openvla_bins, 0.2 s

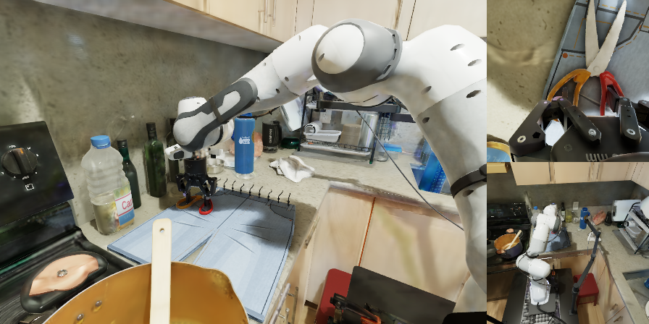R -158 137 806, -1 95 32, 96 10 -25, 61. Camera 432, 1 -94 -34

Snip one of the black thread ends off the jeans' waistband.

128 128 128 128 128 128 180
